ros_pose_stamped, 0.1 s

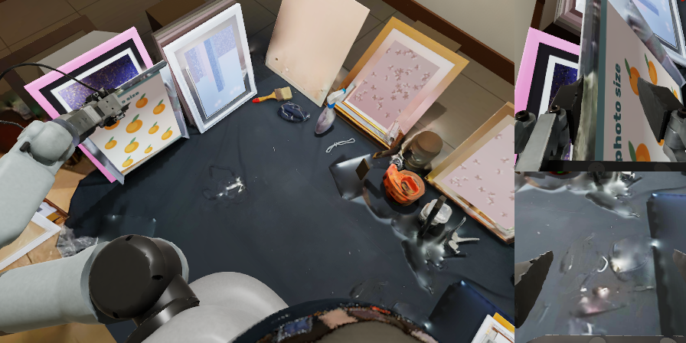R 303 -212 265, 81 11 -58, 15 -99 2, 92. L 178 772 476, 71 49 -50, 2 -73 -69, 44. Camera 79 64 1224, 28 32 -90, 75 -66 0
right_pose: {position: {x: 0.3026, y: -0.2121, z: 0.2649}, orientation: {x: -0.885, y: -0.069, z: -0.460, w: 0.027}}
right_gripper: {position: 0.0922}
left_pose: {position: {x: 0.1777, y: 0.7716, z: 0.4755}, orientation: {x: -0.857, y: 0.134, z: -0.361, w: 0.343}}
left_gripper: {position: 0.0440}

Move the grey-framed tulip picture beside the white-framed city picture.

left_pose: {position: {x: 0.1775, y: 0.7658, z: 0.4843}, orientation: {x: -0.860, y: 0.135, z: -0.357, w: 0.339}}
left_gripper: {position: 0.0431}
